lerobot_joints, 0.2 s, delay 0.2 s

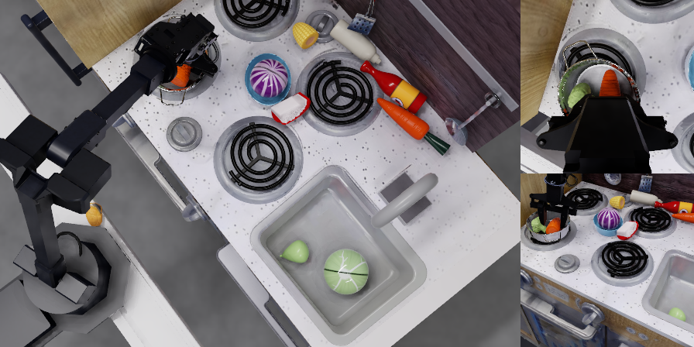R joints 20 21 10 14 61 -14, 313 154 51, -10 17 -98, 45 -87 -20, 36. Camera 191 -192 1027, 11 14 -98, 79 -61 0
{"j1.pos": 20.2, "j2.pos": 20.7, "j3.pos": 10.1, "j4.pos": 13.8, "j5.pos": 60.9, "j6.pos": -14.3, "grip.pos": 65}

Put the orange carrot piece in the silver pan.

{"j1.pos": 20.7, "j2.pos": 17.5, "j3.pos": 8.8, "j4.pos": 12.0, "j5.pos": 65.3, "j6.pos": -12.1, "grip.pos": 64}
